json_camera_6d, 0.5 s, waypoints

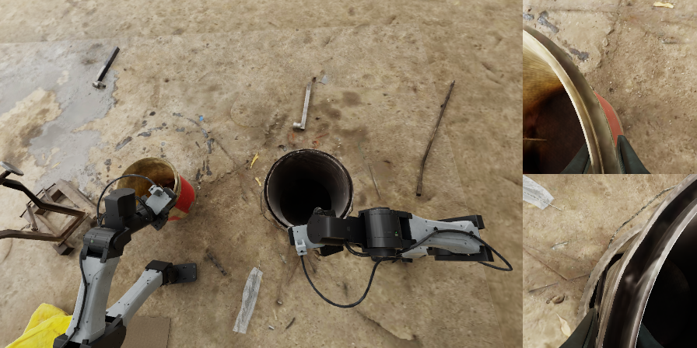R 130 160 655, -39 20 90, -19 -97 14, 17. L -304 98 797, 38 -25 89, 74 66 -13, 14. Camera 1005, -8 -35 -93
{"right": {"position": [0.130, 0.160, 0.655], "rotation": [-0.903, 0.115, -0.414, -0.188, -0.972, 0.139], "gripper": 0.017}, "left": {"position": [-0.304, 0.098, 0.797], "rotation": [0.556, -0.709, -0.434, 0.741, 0.659, -0.126], "gripper": 0.014}}

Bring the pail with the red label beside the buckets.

{"right": {"position": [0.138, 0.172, 0.688], "rotation": [-0.886, 0.044, -0.461, -0.148, -0.970, 0.191], "gripper": 0.000}, "left": {"position": [-0.304, 0.098, 0.797], "rotation": [0.556, -0.708, -0.435, 0.741, 0.659, -0.126], "gripper": 0.000}}
